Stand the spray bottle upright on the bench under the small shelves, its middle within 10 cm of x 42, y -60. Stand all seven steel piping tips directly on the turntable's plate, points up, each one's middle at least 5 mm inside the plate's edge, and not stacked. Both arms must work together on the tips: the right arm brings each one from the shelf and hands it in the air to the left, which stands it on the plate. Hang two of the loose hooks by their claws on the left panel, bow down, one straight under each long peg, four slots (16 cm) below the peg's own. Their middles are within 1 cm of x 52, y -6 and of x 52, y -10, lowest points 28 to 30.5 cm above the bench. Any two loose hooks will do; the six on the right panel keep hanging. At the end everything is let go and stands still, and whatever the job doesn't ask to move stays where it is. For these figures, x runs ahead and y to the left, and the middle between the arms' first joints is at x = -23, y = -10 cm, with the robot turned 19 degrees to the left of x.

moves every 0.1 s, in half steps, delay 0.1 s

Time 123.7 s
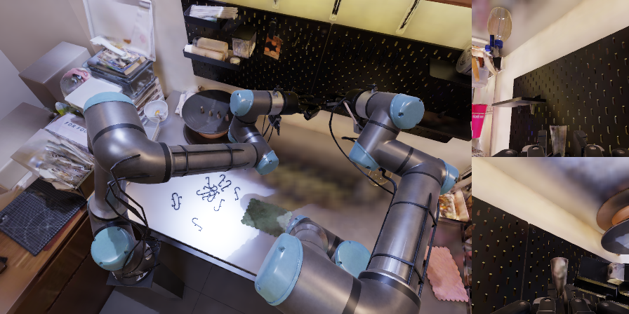C556 R582660420475557578405500470011 L578666418591529529469500595030

L517506503
L517504503
L517504503
L517504503
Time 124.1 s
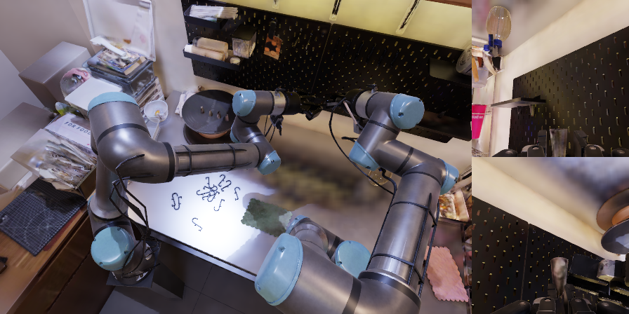C556 R582660420475557578405500470011 L580667419591529529469500595030

L515504503
L515502501
L513502502
L513502502
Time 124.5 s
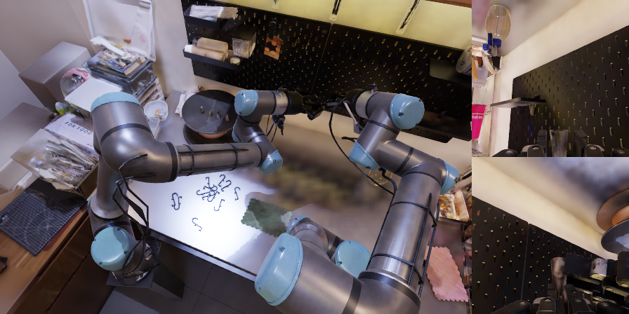C556 R582660420475557578405500470011 L581667419591529529469500595030

L511502502
L511502502
L511502502
L510502500
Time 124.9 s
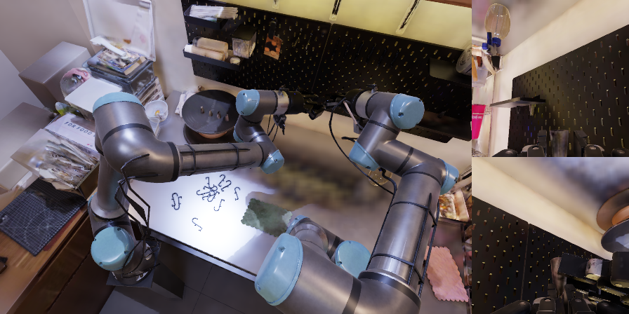C556 R582660420475557578405500470011 L582667420591529529469500595030

L510502500
L510502500
L510502500
L511504502
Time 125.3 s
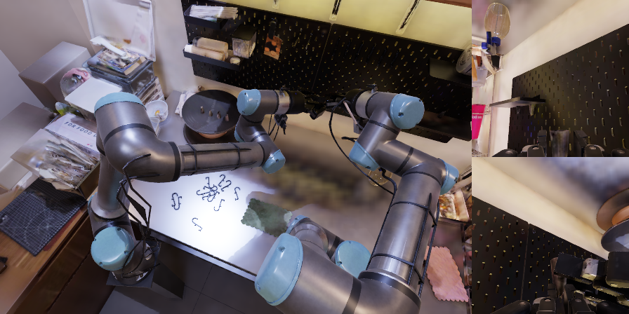C556 R582660420475557578405500470011 L583667420591529529469500595030

L510504500
L508502500
L506502499
L504502499500500502470
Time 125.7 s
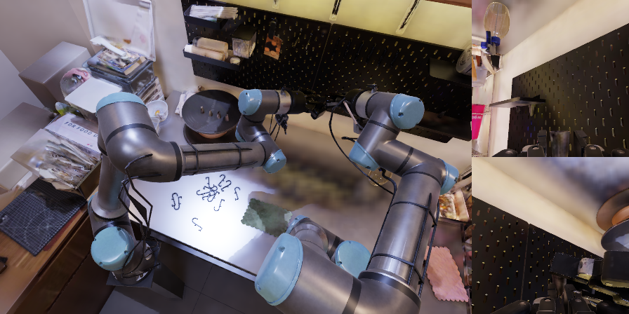C556 R582660420475557578405500470011 L584667420591529529469500595030

L504502499500500502470
L504502499500500502470
hold
L502500498500500500481
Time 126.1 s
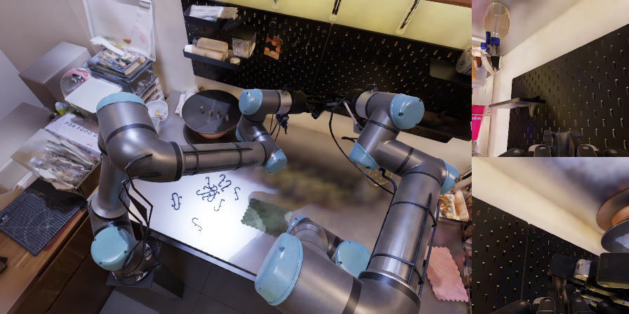C556 R582660420475557578405500470011 L584668420591529529469500595019

L502500500500500500482
L502500498500500500483
L502500498500500500483
R500500500500500500514 L500500498
R500500500500500500511 L500500498
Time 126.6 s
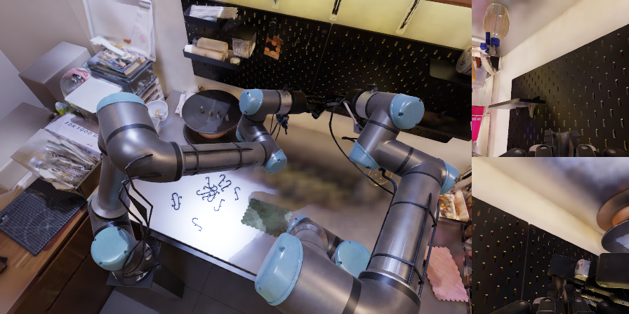C556 R582660420475557578405500470011 L584668420591530530469500595018

R498500500500500500511
R498500500500500500511
R500486500
R500472500
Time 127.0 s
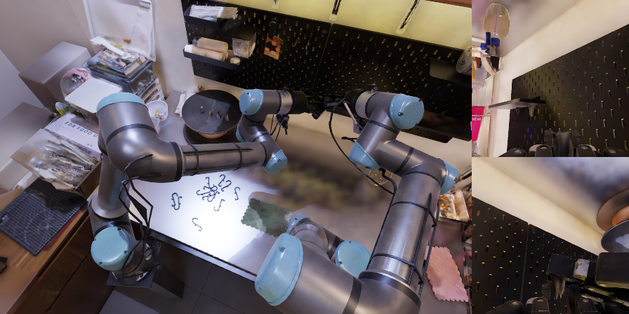C556 R582660420475557578405500470022 L585668420591530530469499595018

R522454496
R543440489
R540448488
R533460489
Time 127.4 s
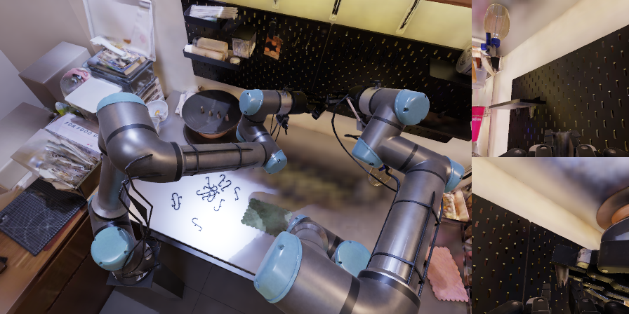C556 R584657420475558578405500470022 L584668420591530529469500595018

R521474492
R511484496
R505490497
R502492498
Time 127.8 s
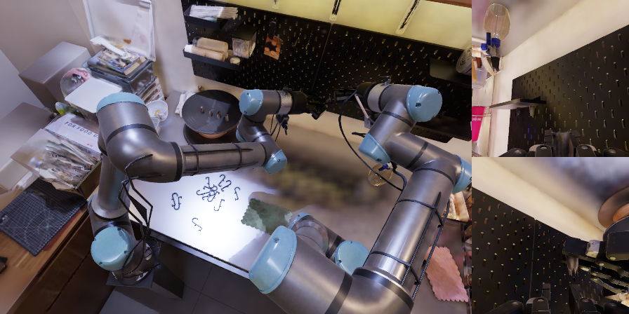C556 R587653419475558578405500470022 L584668420591530529469500595018

R502494498
hold
hold
hold
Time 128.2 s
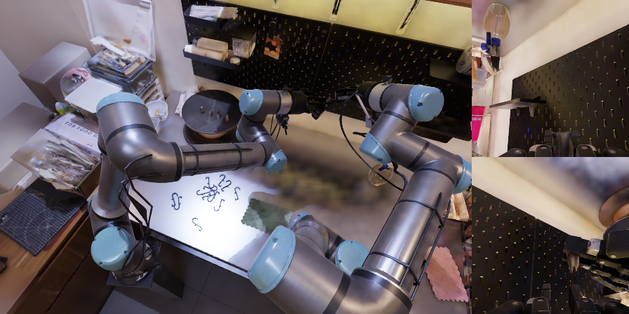C556 R587652418475557578405500470022 L584668420591530529469500595018

hold
L487510515500496500490
L447540553500486500490
L385584607498470500490
L306632661498450500490
L326620641498456500490
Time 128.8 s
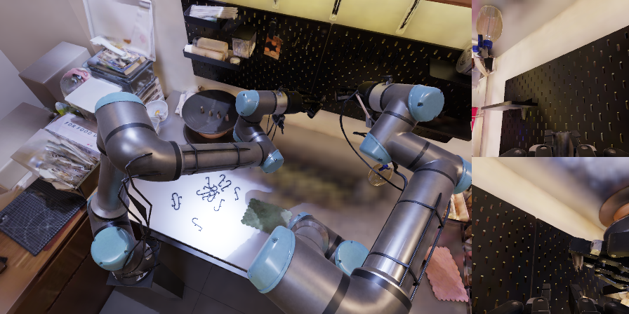C556 R588652418476557578405500470022 L579671426589529534464500593018

L257650663498442500490
L309614618500456502490
L237638632500442502490
L293606596500456502490
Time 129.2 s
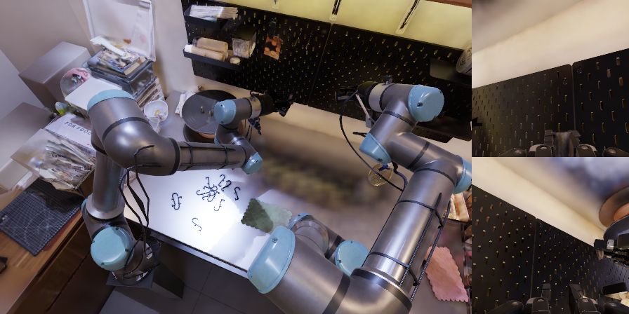C556 R587652418476557578405500470022 L554687444580529552445500584018

L217626605500442500490
L276596575498456500490
L209612572500444500490
L273584549500456500490
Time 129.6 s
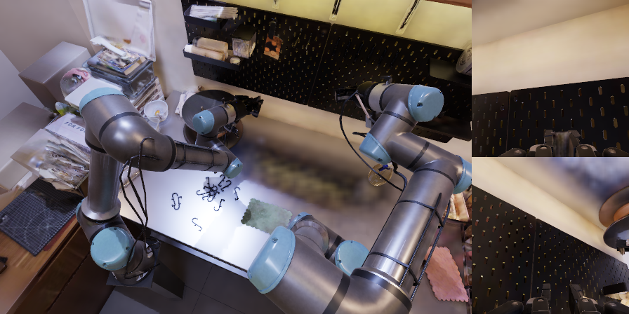C556 R587652418476557578405500470022 L524700456567529568429500570018

L220592540500446500490
L287568524500460500490
L254570512500454500490
L259564499500456500490
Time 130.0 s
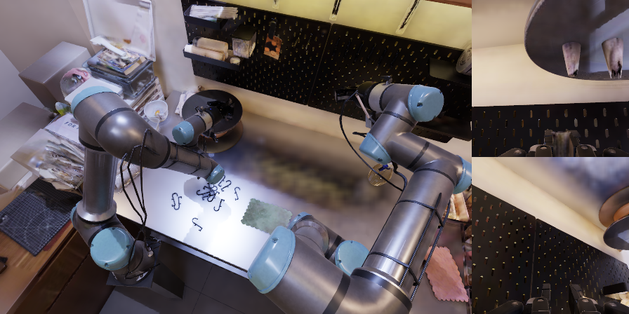C556 R587652418476557578405500470022 L494710462552529580416500555018

L289554493500462500490
L345540492500472500490
L403526493500482500490
L448516496498490500490
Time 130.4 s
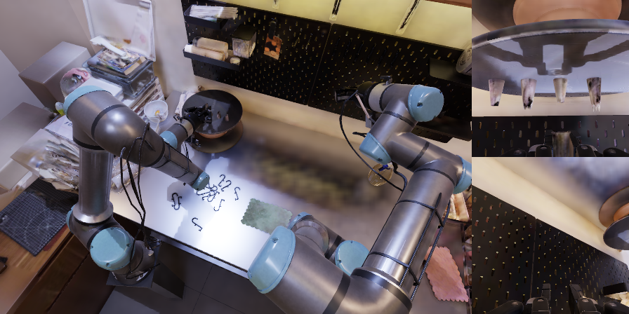C556 R587653418475557578405500470022 L470716462539529587409500541018

L475510497
L487506498
L494504499
hold
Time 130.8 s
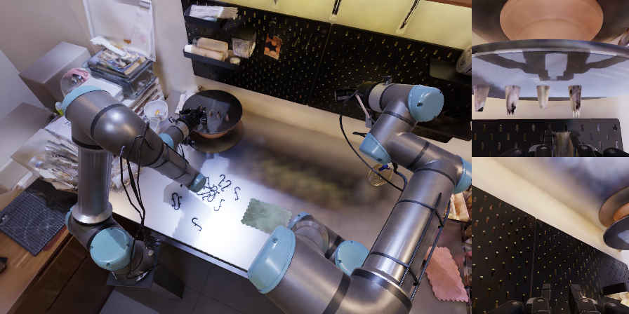C556 R587653418475557578405500470022 L465717461536529588408500538018

hold
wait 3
R526502509500504500500
R600508531500520500500
R708520552500540500500
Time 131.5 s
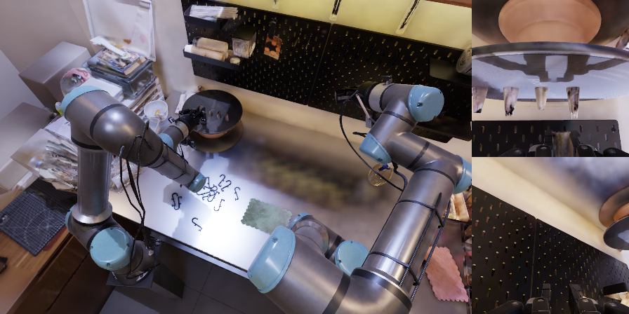C556 R588653419476557578404500470022 L465717461536530588407500538018

R828536559498564500500
R791534546498556500500
R722528529500542500500
R775538508500552500500
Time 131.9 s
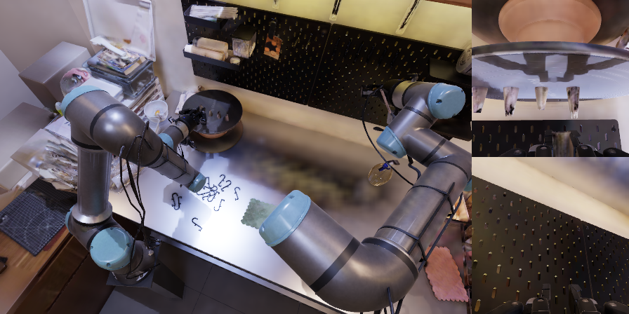C556 R617656425492558581401500490022 L465717461536530588407500538018

R710530501500540500500
R801548477500556500500
R738538475500544500500
R793552448500556500500
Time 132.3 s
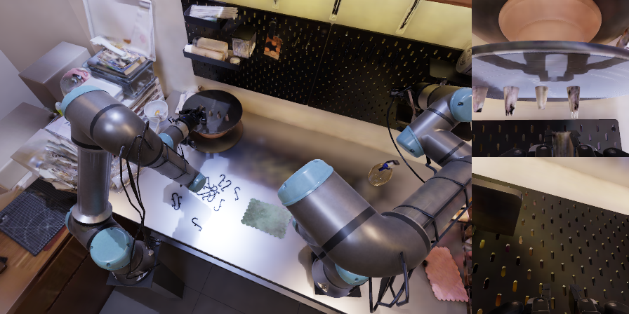C556 R646660426507558581400500509022 L465717461536530588407500538018

R721540452500542500500
R738546434500546500500
R699542436502540500500
R649532450502530500500
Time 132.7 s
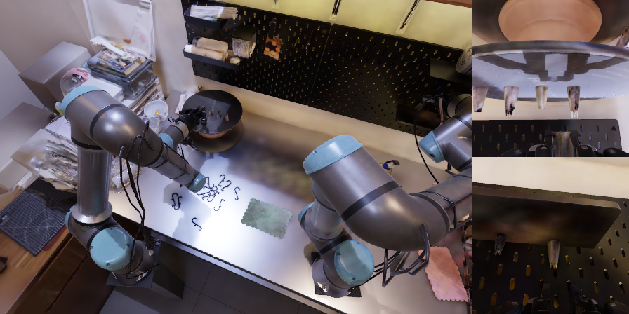C556 R676665420523558578404500528022 L465717461536530588407500538018

R597522464500520500500
R553512479500510500500
R526506489
R513502495
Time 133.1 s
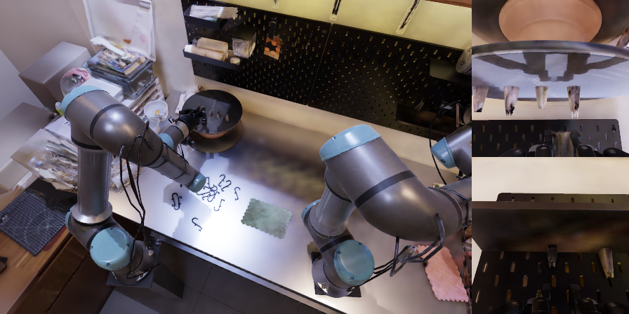C556 R690668415530557576407500537022 L465717461536530588407500538018

R505500497
hold
hold
hold
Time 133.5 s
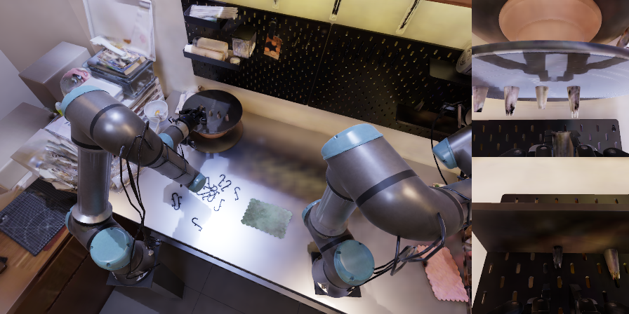C556 R692668415531558576407500538022 L465717461536530588407500538018

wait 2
R502508510 L500512500
R505516517 L500524500
R509522525 L500534500
R512528530 L500540500
R513532532 L500544500
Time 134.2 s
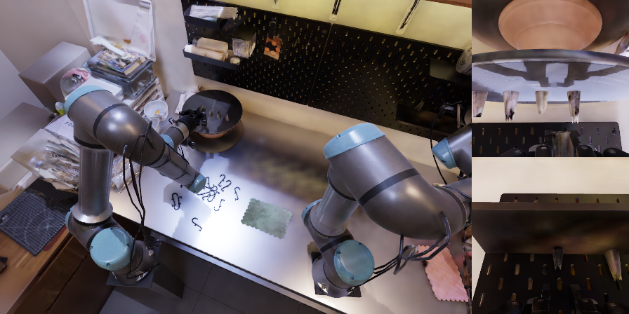C556 R692670416531557576407500538022 L465719461536530588407500538018

R513536532 L500544500
R509540527 L500546500
R508542521 L500546500
R505538513 L500538500
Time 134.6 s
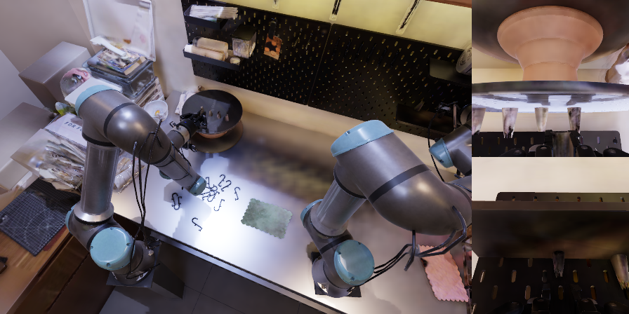C556 R694674420531557576407500538022 L465725461536530588407500538018

R502534508 L500530502
R501524504 L502524502
R500516502 L502520502
R500510502 L500514502
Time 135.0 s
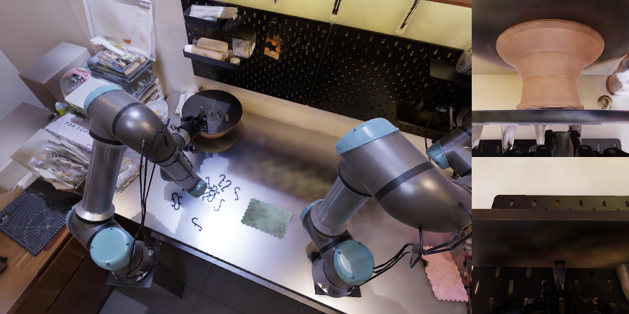C556 R694677421531557576407500538022 L465729461536530588407500538018

R500506502 L500508500
R500504502500500500477 L500504500502500500514
R498502500500500500477 L500502500502500500513
R500500500500500500477 L500500500500500500513
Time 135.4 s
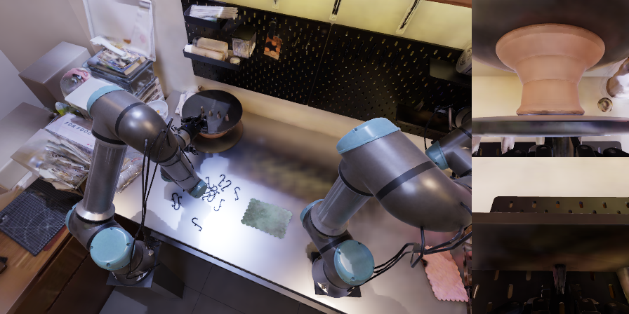C556 R694678421531557576407500538022 L465730461536530588407500538018

R500498500 L500500500500500500513
R500496500500500500492 L500488502500500500511
R500496500500500500492 L500478502
R500476498500500500492 L498464492
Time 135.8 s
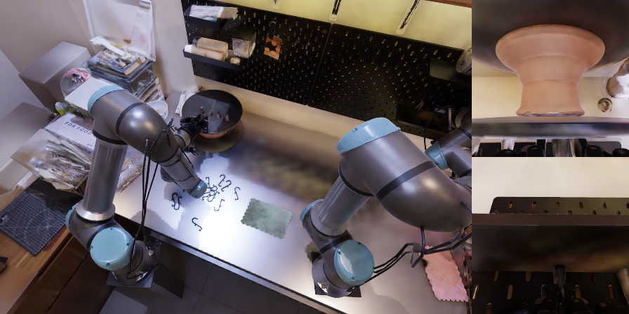C556 R694678421531557576407500538008 L465730461536530588407500538031

R499456496 L495452485
R493440485 L491448477
R488430472 L488444472
R484428460 L486444470
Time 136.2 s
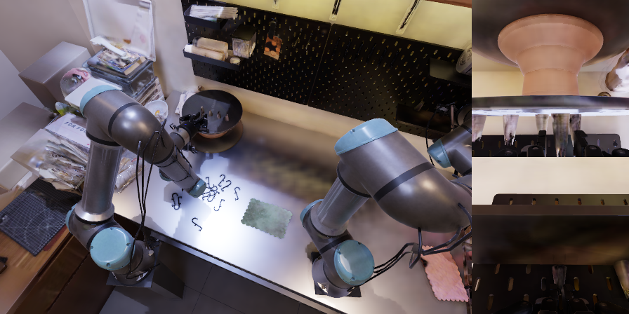C556 R694675421531558576407499538008 L464725460536529588407500538031

R480428451 L485442468
R484444460 L489456476
R488462472 L493468483
R495476483 L496482489
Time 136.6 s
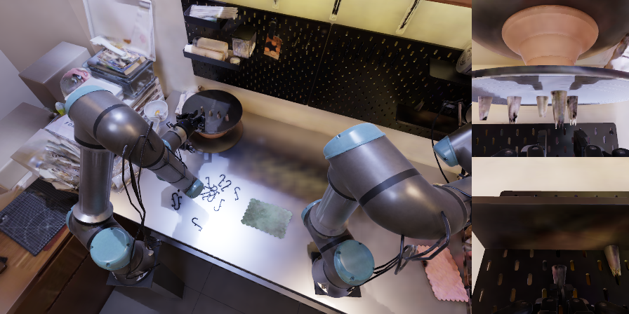C556 R692667416531558576407499538008 L463719457536529588407500538031

R496486491 L497490495
R499490494 L499494496
R499494496 L500496498
R500494498
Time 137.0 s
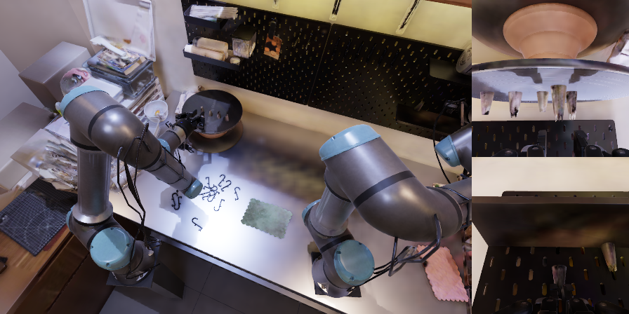C556 R691666415531558576407500538008 L462718456536529588407500538031

hold
hold
hold
hold
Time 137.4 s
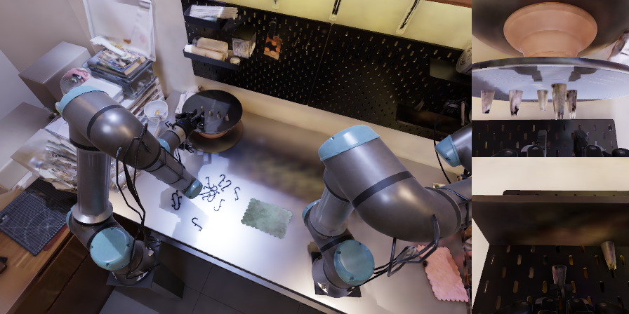C556 R691665414531557576407500538008 L462717455536529588407500538031

hold
L519496502500504500500
L574480504500514500500
L655452502502532500500
L747414491502550498500
L718422489502544498500
L779388467504558497500
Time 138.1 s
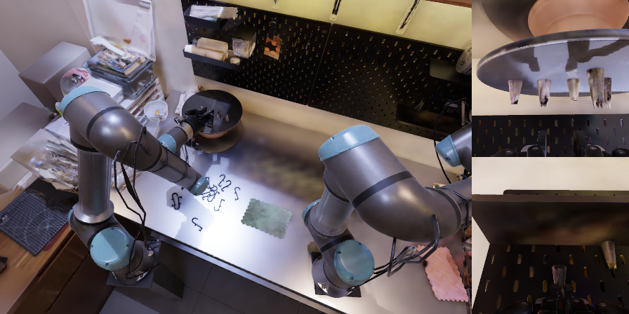C556 R691665414531557576407500538008 L478713456546529584412501548031

L712412468502544498500
L769374436504558497500
L705398445504544497500
L759356406504558497500
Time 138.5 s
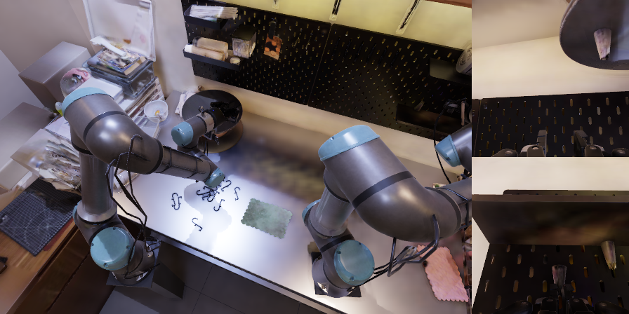C556 R691665414531557576407500538008 L507701452563528573424501565031

L696386420504544497500
L737346379503556495500
L678380403504544497500
L702346366503554495500
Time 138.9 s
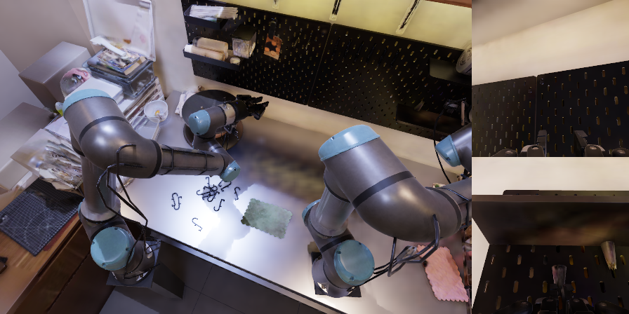C556 R691665414531557576407500538008 L534686442577526558439501579031

L648382395504540497500
L659360368503546495500
L646358363503546495500
L624374375504540497500
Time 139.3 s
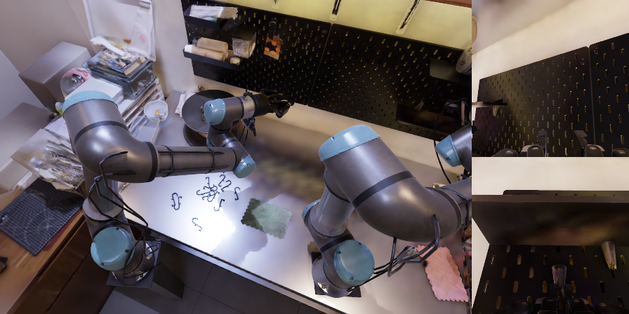C556 R691665414531557576407500538008 L555670428587524543456501590031

L587406407504528497500
L553440440502518498500
L528468468502510500500
L513482483
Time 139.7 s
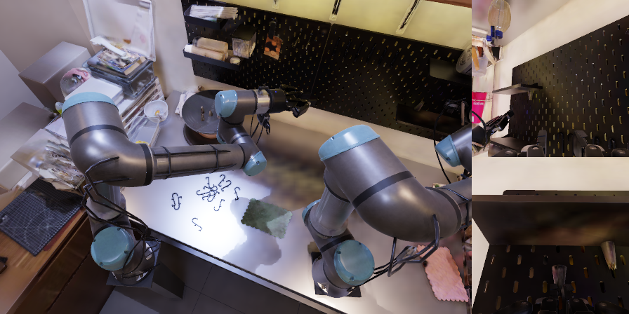C556 R691665414531557576407500538008 L567658415592523531468500595031

L507490493
L503494495
L502496498
hold
